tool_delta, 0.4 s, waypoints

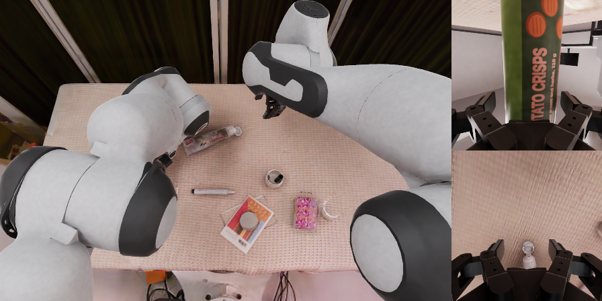R 112 716 447, -17 98 -5, 31 0 -95, 60. L -298 712 216, -72 2 -70, 70 2 -72, 85. Camera 838, 0 92 39, 100 0 0

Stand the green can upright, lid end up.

R500500500500500500499 L490503472499502501501
